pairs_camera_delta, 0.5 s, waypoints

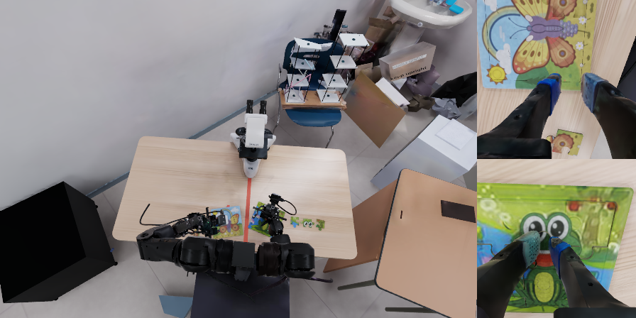R 156 282 1323, 7 27 96, 93 33 -16, 12. L -99 326 1232, 41 36 84, 16 87 -46, 19. Camera 1319, 1 -46 -89

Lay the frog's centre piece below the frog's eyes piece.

R: position x=-2 y=-11 z=-8 rotation rx=+1.5 ry=-0.4 rz=+0.3 grip=-6 | L: position x=+0 y=+0 z=+0 rotation rx=+0.1 ry=+0.0 rz=+0.0 grip=+1
